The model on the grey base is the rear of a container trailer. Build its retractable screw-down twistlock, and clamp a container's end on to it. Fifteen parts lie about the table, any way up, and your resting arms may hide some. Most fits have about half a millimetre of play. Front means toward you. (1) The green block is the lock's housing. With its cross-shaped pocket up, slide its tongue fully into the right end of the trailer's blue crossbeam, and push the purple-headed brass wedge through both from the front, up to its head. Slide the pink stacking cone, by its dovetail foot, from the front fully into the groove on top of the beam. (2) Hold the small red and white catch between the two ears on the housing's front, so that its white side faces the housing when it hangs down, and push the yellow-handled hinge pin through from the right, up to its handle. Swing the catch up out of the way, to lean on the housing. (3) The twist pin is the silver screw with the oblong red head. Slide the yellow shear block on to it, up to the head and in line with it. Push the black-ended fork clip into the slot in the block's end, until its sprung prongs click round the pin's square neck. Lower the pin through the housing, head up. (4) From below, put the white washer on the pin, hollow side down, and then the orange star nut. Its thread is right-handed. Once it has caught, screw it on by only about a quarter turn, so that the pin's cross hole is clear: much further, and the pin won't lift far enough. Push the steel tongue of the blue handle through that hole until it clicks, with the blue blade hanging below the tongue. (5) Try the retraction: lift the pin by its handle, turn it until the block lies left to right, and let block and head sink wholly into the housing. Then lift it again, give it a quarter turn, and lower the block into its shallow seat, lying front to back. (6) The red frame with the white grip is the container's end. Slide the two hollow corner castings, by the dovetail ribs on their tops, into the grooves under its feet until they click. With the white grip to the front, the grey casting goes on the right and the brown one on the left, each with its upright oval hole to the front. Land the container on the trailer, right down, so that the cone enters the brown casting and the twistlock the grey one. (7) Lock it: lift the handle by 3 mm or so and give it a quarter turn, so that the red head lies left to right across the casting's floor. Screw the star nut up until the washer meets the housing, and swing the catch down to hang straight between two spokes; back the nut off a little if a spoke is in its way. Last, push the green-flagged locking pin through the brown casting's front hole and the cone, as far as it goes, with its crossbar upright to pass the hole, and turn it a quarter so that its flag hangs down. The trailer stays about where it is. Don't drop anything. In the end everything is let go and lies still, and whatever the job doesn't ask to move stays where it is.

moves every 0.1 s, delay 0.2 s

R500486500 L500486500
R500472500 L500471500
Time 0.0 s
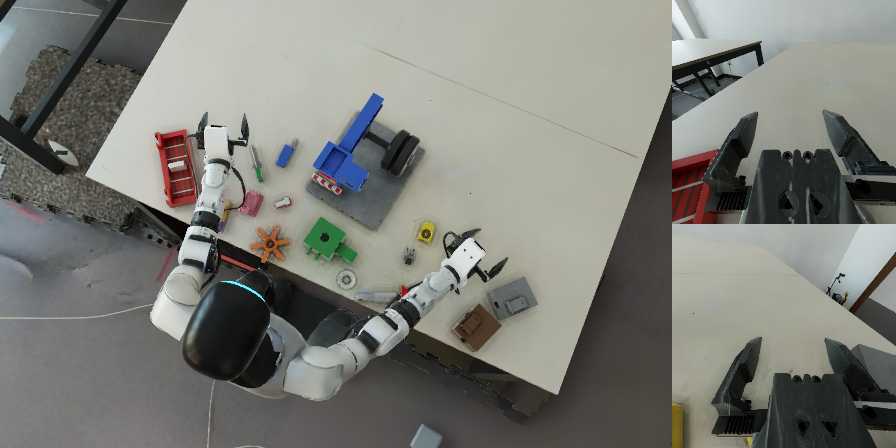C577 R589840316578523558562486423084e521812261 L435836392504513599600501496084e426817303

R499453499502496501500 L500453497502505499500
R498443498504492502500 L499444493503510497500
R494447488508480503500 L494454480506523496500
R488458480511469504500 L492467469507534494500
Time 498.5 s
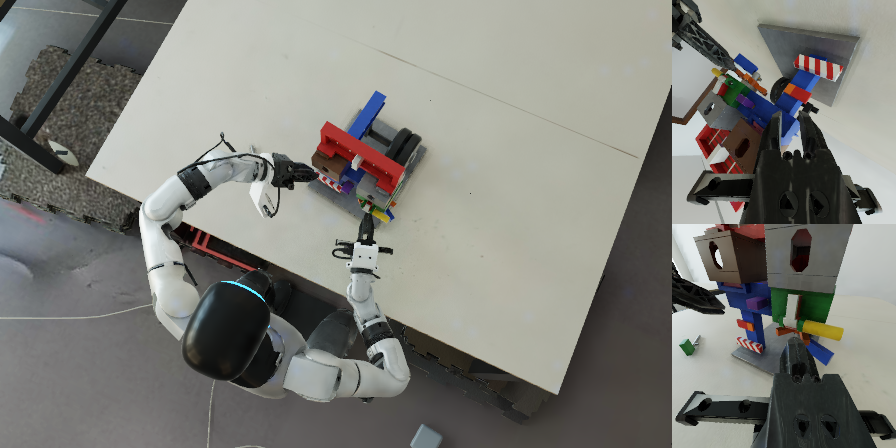C577 R517823331513497599599501487000e527810245 L489819350583554512452559565022e417783319

R492502494499508500500
R492503494499507500500
R494503496499504500500
R497502497
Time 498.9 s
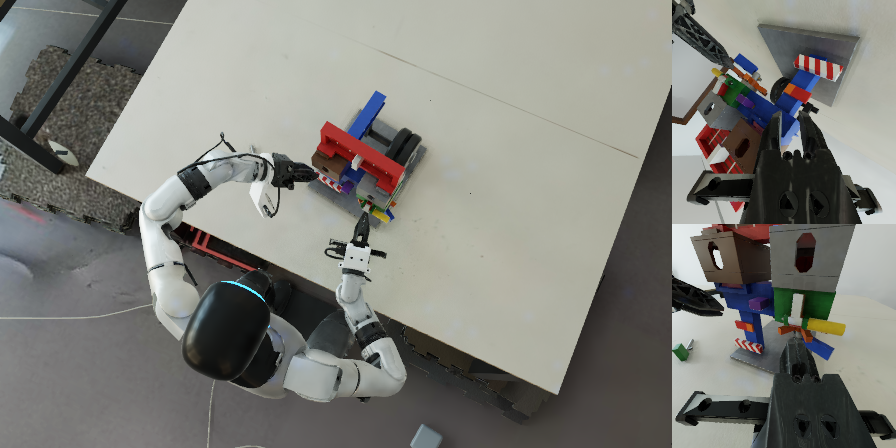C577 R515822329522497598598501478000e525812245 L489819350583554512452559565022e417783319

R498502498
R498502498
R499503499
R498503499
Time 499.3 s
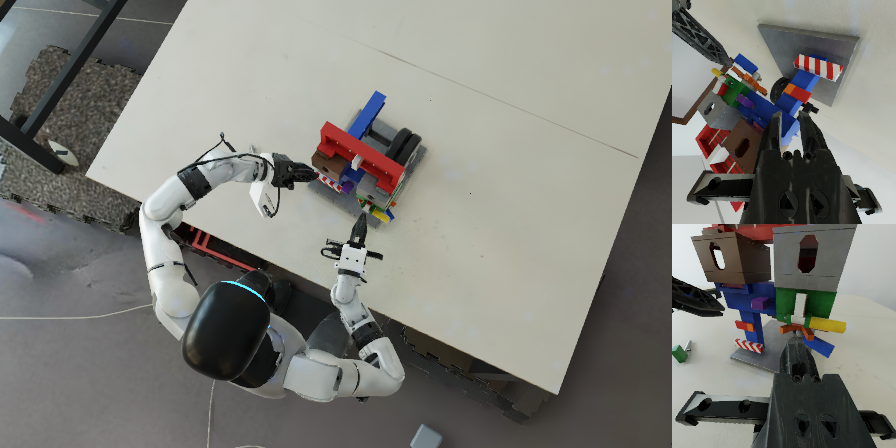C577 R515822329523497597597501477000e524813245 L489819350583554512452559565022e417783319

R499502499
R499502499
hold
hold
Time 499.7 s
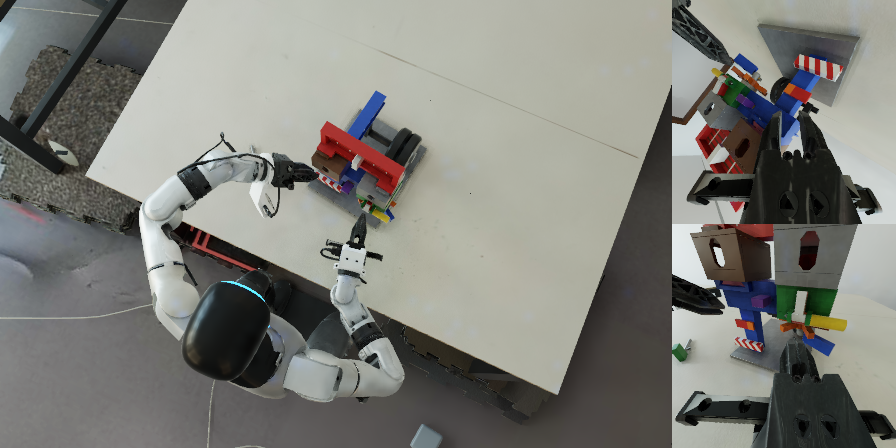C577 R515823329523498597597500477000e524813245 L489819350583554512452559565022e417783319

hold
R498496495500504499521
R496492491499508498521
R494481489500515498514
R495472488500521500500
R501469493501521501500
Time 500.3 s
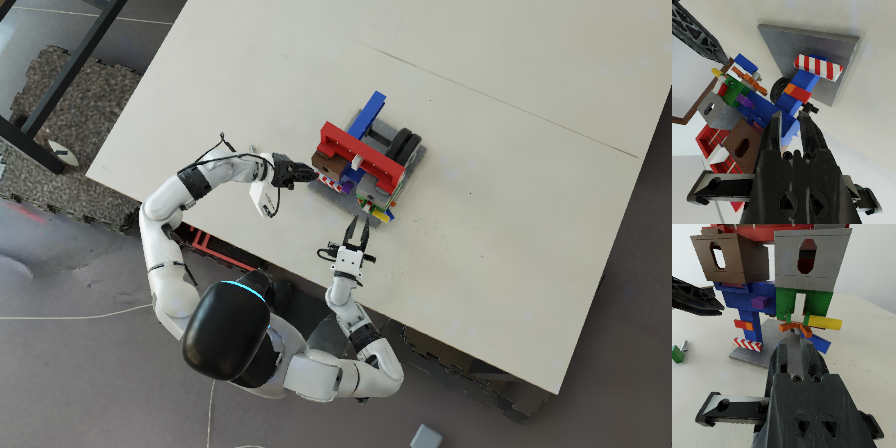C577 R514821326533499595595499467020e523814246 L489819350583554512452559565022e417783319

R508471497500519501500
R509484500499512501500
R505495500499505501500
R502500500
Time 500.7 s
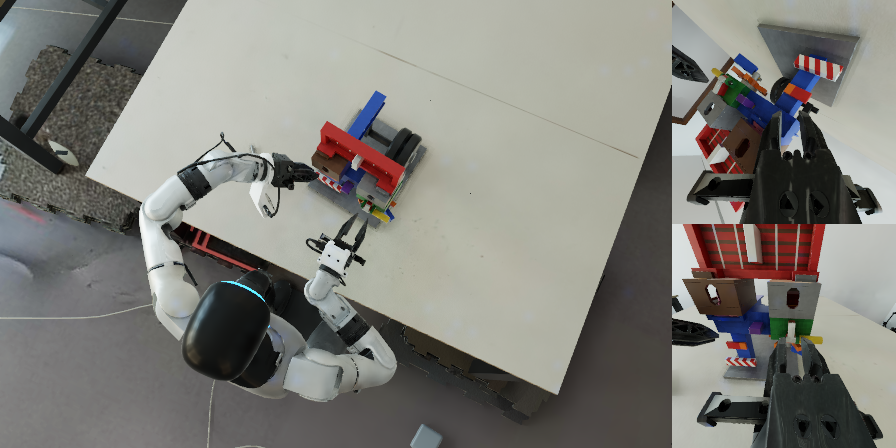C577 R514811325551497586586500449020e521815251 L489819350583554512452559565022e417783319

hold
hold
R498500501
R496500502499499501500
R497500502
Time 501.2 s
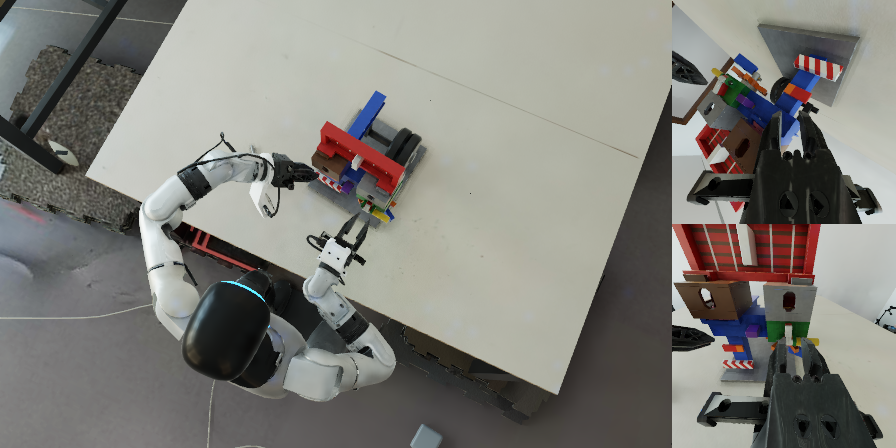C577 R515811325554498584584501446020e521815252 L489819350583554512452559565022e417783319

R498500501
hold
hold
hold
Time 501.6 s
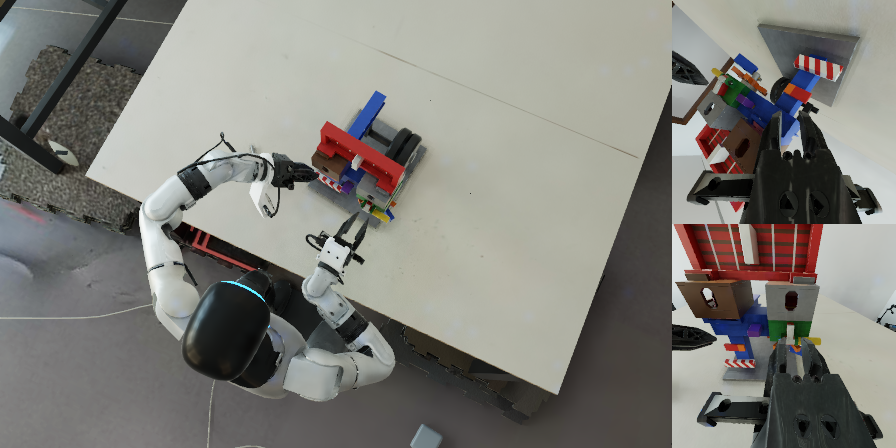C577 R514811325553499585585501447020e520815252 L489819350583554512452559565022e417783319

R502500506
R504500510
R506500512
R504500507
R503500506
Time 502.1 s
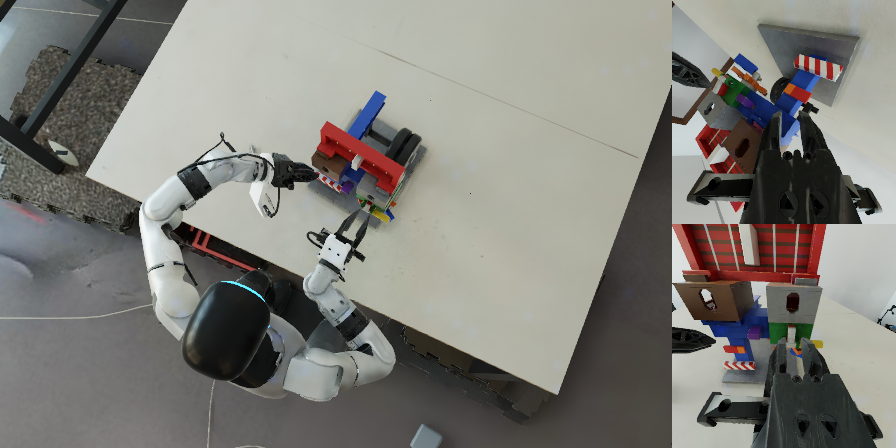C577 R515811327553499585585500447020e520815253 L489819350583554512452559565022e417783319

R503500506
R505500508e496503501
R505500508e497503501
R506499507
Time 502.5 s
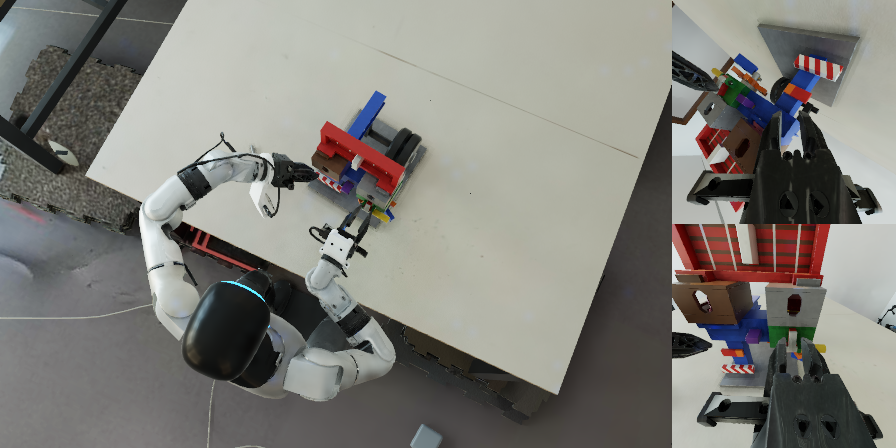C577 R516811329553500585585500447020e520815255 L489819350583554512452559565022e417783319

R505499504
R503499503
R501499502
R501498501
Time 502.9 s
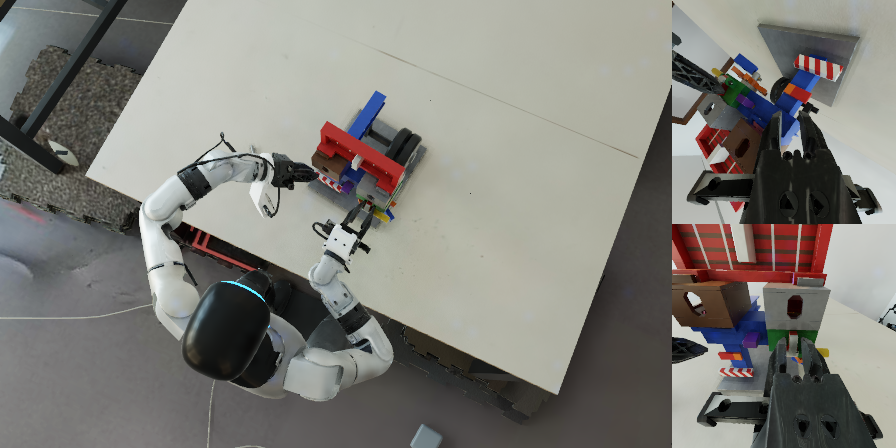C577 R518811331553500585585501447020e520815255 L489819350583554512452559565022e417783319

R500497501
R500498501
hold
hold
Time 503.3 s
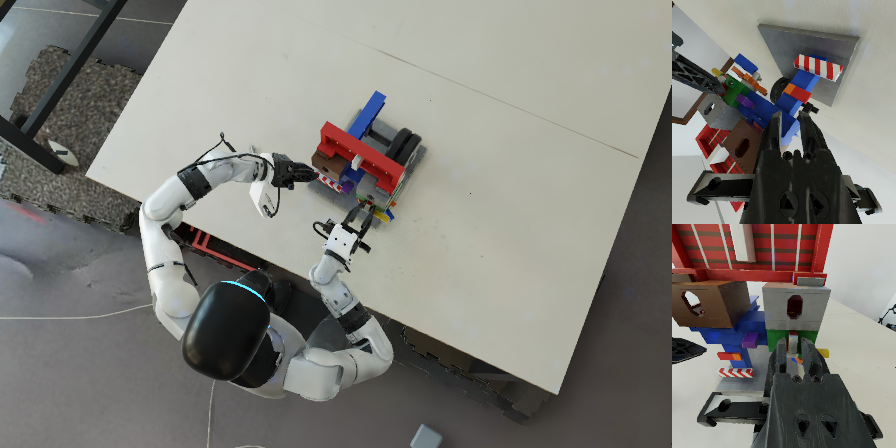C577 R518811331553500585585500447020e520815255 L489819350583554512452559565022e417783319

hold
R500499500501500500495
R500499500501500500495
R500500500500500500495
R500501500500500500495
R500501500500500500495
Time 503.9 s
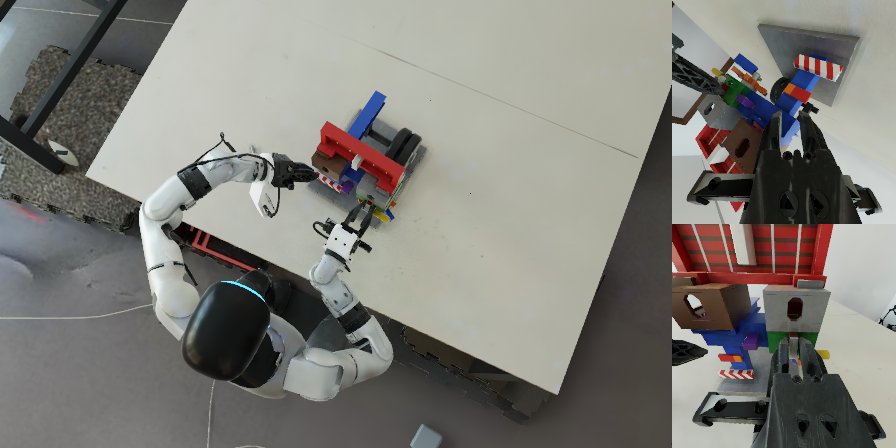C577 R518810332553499585585501447015e520815255 L489819350583554512452559565022e417783319

R500500500500500500495
R500500499500500500495
R500500499499500500495
R500500500500500500495
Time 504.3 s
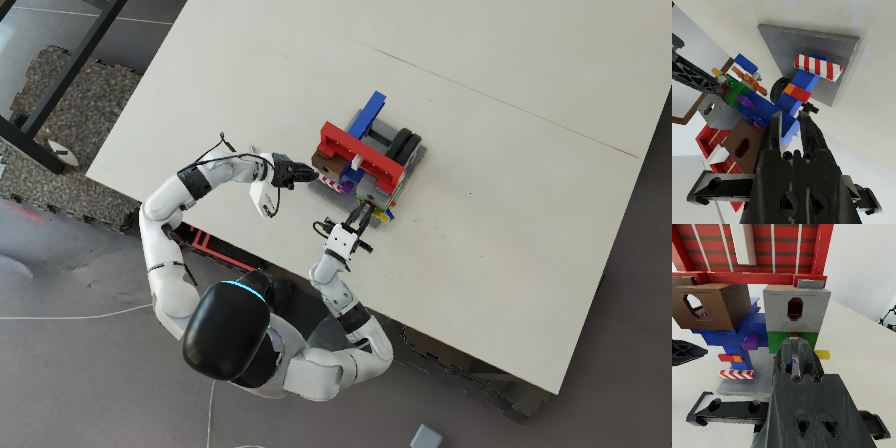C577 R518811332553499585585501447010e520815255 L489819350583554512452559565022e417783319

R500501500499500500495
R501501500500500501509
hold
hold
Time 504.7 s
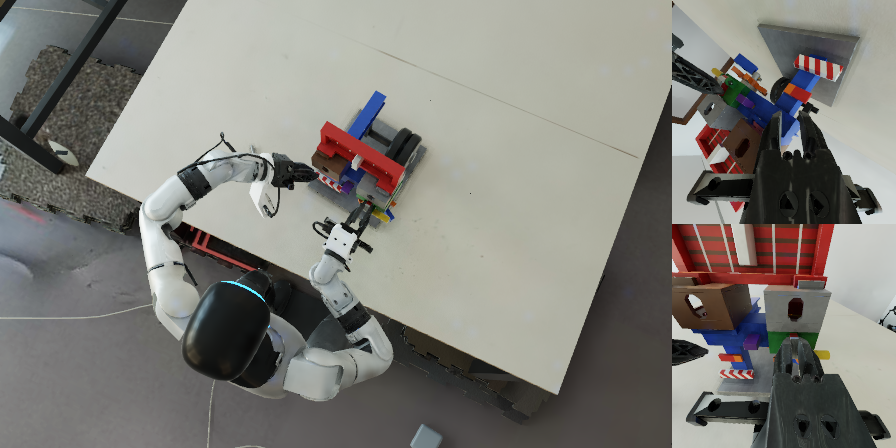C577 R518810332553499585585501447010e520815255 L489819350583554512452559565022e417783319

hold
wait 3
R499501497
R497501495
R496502494
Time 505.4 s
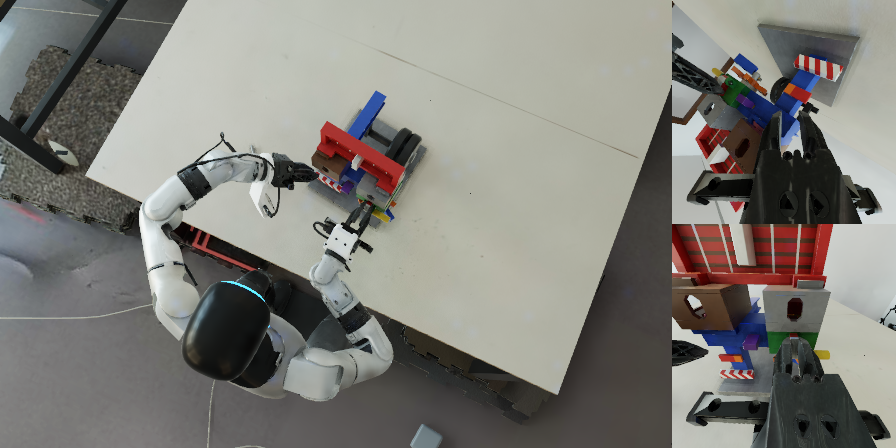C577 R518810332553499585585502447010e520815255 L489819350583554512452559565022e417783319

R495503493
R495504493
R496505493
R496505494
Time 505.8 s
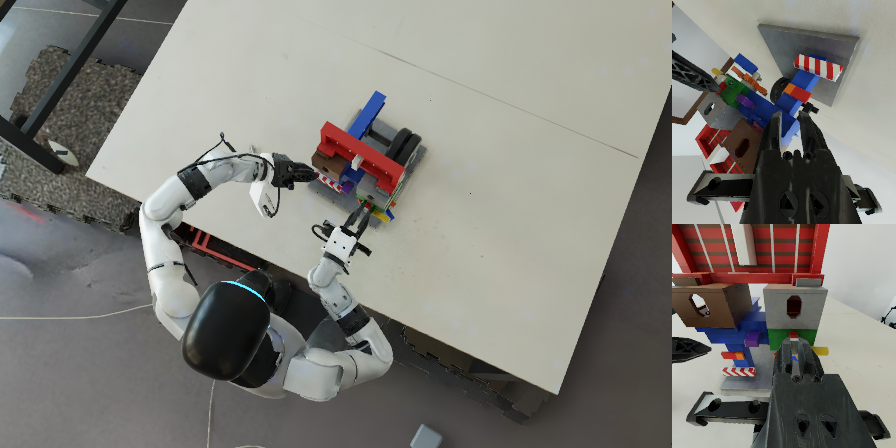C577 R517811330552500585585502448010e519816254 L489819350583554512452559565022e417783319

R496506494
R496507495
R497508495
R497509496
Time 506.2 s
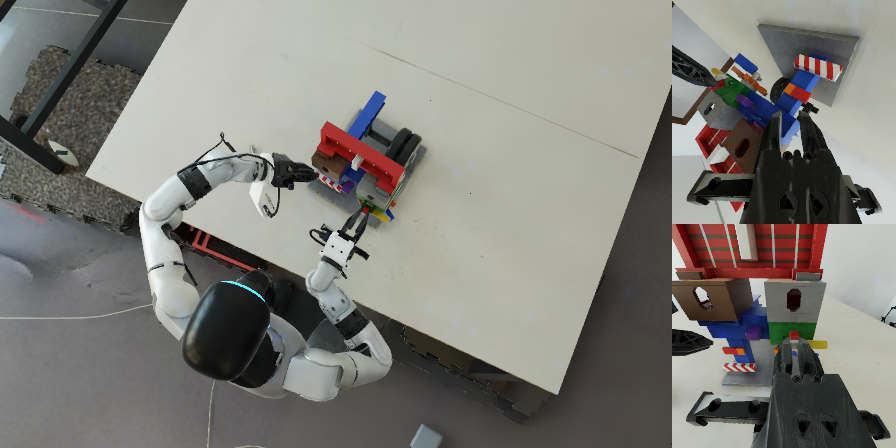C577 R516812328552499585585502448010e519816253 L489819350583554512452559565022e417783319

R498510497
R498511498
R499511498
R499512499
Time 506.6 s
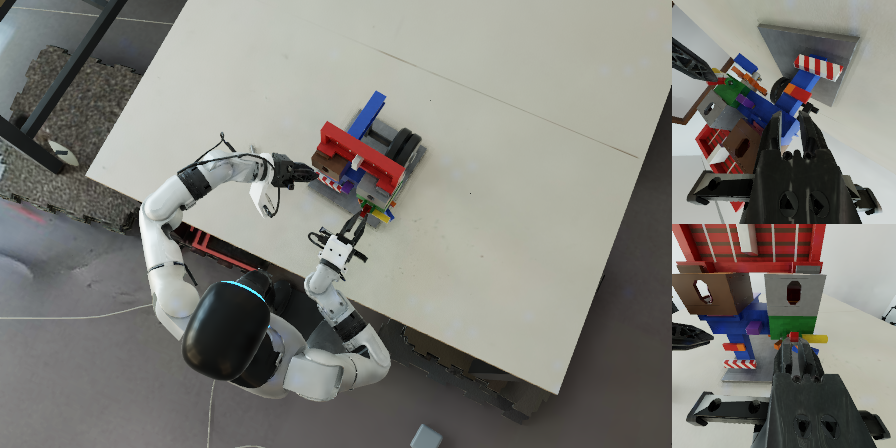C577 R515814327552499585585503448010e518817251 L489819350583554512452559565022e417783319

R499511499
R500511500
R500510501
R501510502
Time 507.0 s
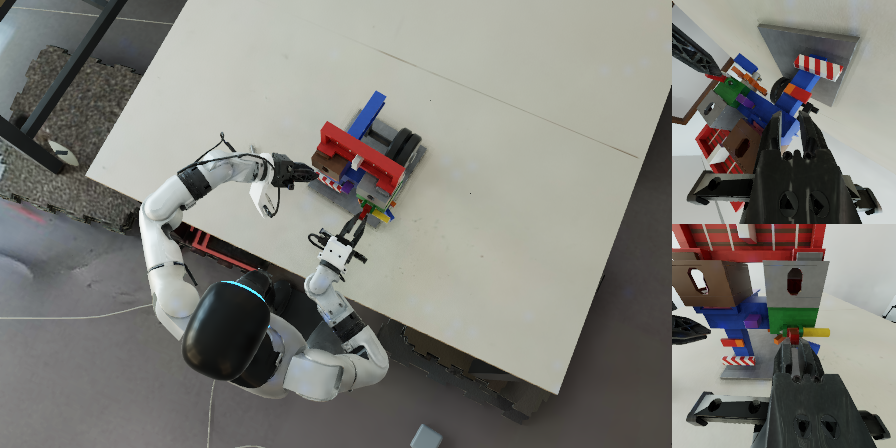C577 R515817327552499585585503448010e517818251 L489819350583554512452559565022e417783319

R502509503
R502508503
R502507504
R503505504
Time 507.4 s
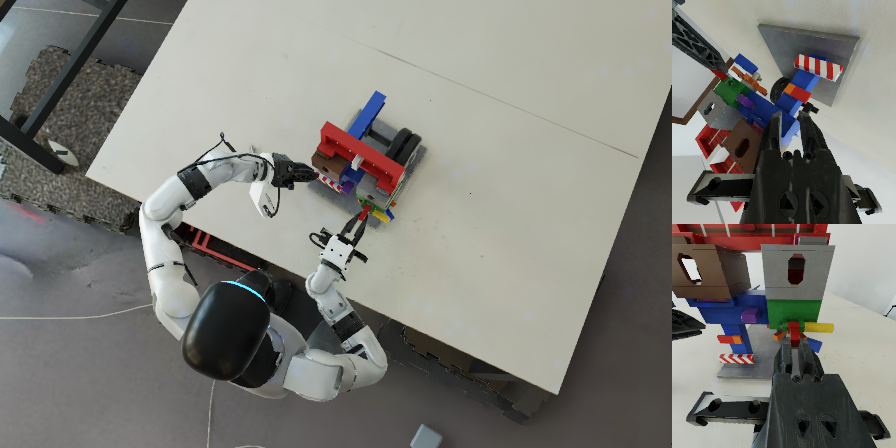C577 R516820328552499585585502448010e517818251 L489819350583554512452559565022e417783319

R503504505
R504502506
R504501507
R505500507
